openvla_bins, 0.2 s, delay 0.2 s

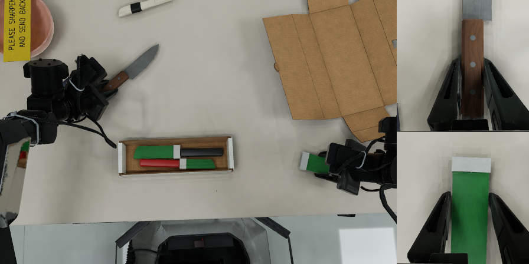R 266 71 895, -60 0 80, 25 -95 19, 35. L -199 -98 931, 51 -34 79, 70 70 -14, 21. Camera 909, 0 -19 -98

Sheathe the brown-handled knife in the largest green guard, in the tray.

105 116 112 127 128 120 60 128 138 105 127 132 153 0
